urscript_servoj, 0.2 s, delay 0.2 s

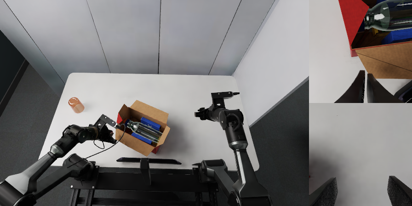R joints 4 52 -51 0 61 0, 228 -290 263, 55 3 -83, 7 -100 1, 60. L joints -28 49 -26 -13 45 8, 155 185 151, 35 -33 -88, -51 -85 12, 0. Camera -158 -40 978, 51 1 -86, 2 -100 0
servoj([0.0781, 0.9087, -0.8915, -0.0036, 1.0576, 0.0053]) # right
rq_move(93) # right
servoj([-0.4926, 0.8542, -0.4585, -0.2261, 0.7816, 0.1478]) # left
rq_move(255) # left

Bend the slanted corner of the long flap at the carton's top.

rq_move(92) # right
servoj([-0.2295, 0.9427, -0.3790, -0.6213, 0.8059, 0.4612]) # left
